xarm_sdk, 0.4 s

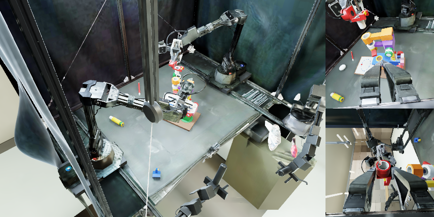R 40 -29 340, -53 84 -3, 3 -1 -100, 30. L -109 58 270, 61 -71 -35, -79 -55 -26, 0. Camera -682 661 1017, 54 -46 -71, -66 -75 0
right.set_servo_cartesian([40.1, -28.6, 339.6, -91.5, -1.3, 32.4])
right.set_gripper_position(417)
left.set_servo_cartesian([-109.4, 58.3, 269.6, -143.0, -64.2, -89.4])
left.set_gripper_position(0)

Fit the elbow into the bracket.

right.set_servo_cartesian([34.9, -25.8, 328.4, -90.2, -0.3, 32.4])
right.set_gripper_position(0)
left.set_servo_cartesian([-109.4, 58.5, 269.4, -143.0, -64.2, -89.5])
